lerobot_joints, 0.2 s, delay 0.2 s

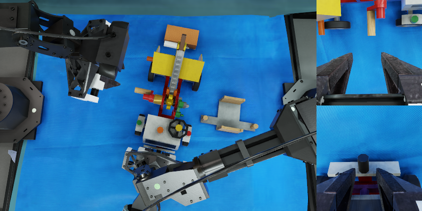R joints 21 42 -28 -14 85 -53, -134 16 43, 28 -8 -96, 23 97 -1, 24. L joints 9 -15 25 -7 52 25, 37 102 211, -2 -49 -87, -97 22 -10, 34. Camera -136 20 657, 23 -1 -97, 1 -100 1
{"right_j1.pos": 21.2, "right_j2.pos": 42.5, "right_j3.pos": -27.9, "right_j4.pos": -13.9, "right_j5.pos": 85.3, "right_j6.pos": -53.2, "right_grip.pos": 38, "left_j1.pos": 8.6, "left_j2.pos": -15.3, "left_j3.pos": 24.6, "left_j4.pos": -6.8, "left_j5.pos": 52.5, "left_j6.pos": 25.5, "left_grip.pos": 53}

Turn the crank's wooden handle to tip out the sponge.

{"right_j1.pos": 22.5, "right_j2.pos": 40.4, "right_j3.pos": -35.8, "right_j4.pos": -13.5, "right_j5.pos": 94.2, "right_j6.pos": -55.1, "right_grip.pos": 41, "left_j1.pos": 9.1, "left_j2.pos": -15.4, "left_j3.pos": 23.3, "left_j4.pos": -6.6, "left_j5.pos": 53.4, "left_j6.pos": 24.9, "left_grip.pos": 55}
